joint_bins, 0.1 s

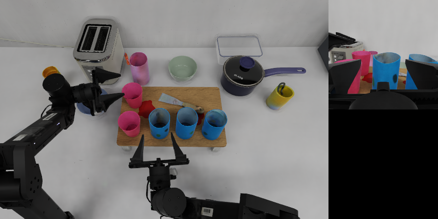R joints 75 104 43 84 69 155, 259 17 215, 99 7 14, 7 -100 4, 81. L joints 2 108 66 45 77 175, 438 148 230, 26 -97 1, -97 -26 4, 78. Camera 43 -12 789, 47 1 -88, 1 -100 -1

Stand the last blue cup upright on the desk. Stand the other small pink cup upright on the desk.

done
